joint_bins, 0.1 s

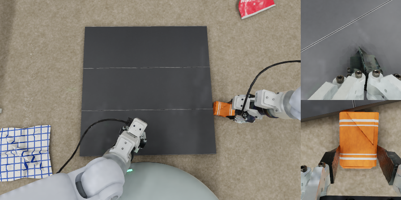R joints -44 36 -30 69 6 -8 -41, 341 -350 21, 8 29 -95, 96 -29 -1, 51. L joints 42 -62 57 -85 -56 15 -34, 325 -27 26, 48 -35 -81, -58 -81 0, 0. Camera 287 -38 732, 17 -3 -99, -9 -100 2

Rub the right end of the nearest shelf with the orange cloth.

123 124 128 134 129 127 132 26 128 128 128 128 128 128 128 0
